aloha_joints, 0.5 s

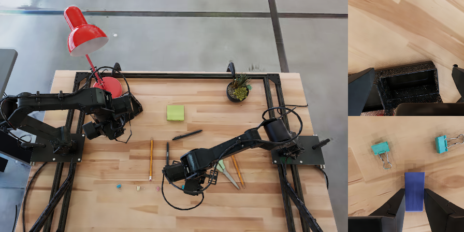R joints 16 124 93 -58 0 -60, -113 -66 26, 0 0 -100, 24 97 0, 18. L joints 15 76 55 -68 0 75, 57 255 112, 1 -1 -100, -49 87 -1, 79. Camera -304 7 1029, 41 0 -91, 1 -100 0
[0.266, 1.334, 0.968, -1.192, -0.004, 1.316, 0.99, 0.287, 2.170, 1.617, -1.016, 0.003, -1.045, 0.23]

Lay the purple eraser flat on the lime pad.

[0.266, 1.334, 0.968, -1.192, -0.004, 1.316, 1.00, 0.082, 2.144, 1.726, -1.140, -0.010, -0.890, 0.17]
